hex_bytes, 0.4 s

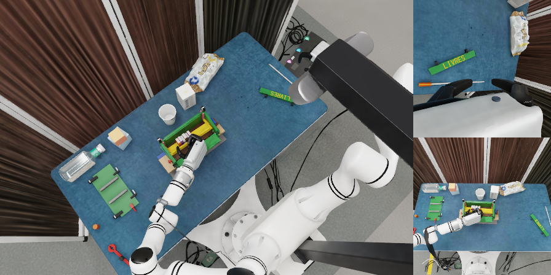R 364 923 614, -50 85 16, -67 -49 56, 29, tips -9 74 129, -9 126 135, -15 88 81, -33 87 76, -52 92 73. L -78 1056 353, -50 51 70, 79 -6 61, 70, tips -7 55 139, -7 142 147, 6 89 89, 23 90 84, 42 97 82. Camera 1201, 0 94 33, 100 0 0

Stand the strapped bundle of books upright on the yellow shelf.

800800800800800800A9C8008008008008008008008008008008008008008008007C681F77887876F8603F1800800800800800800800800800800800800800800800
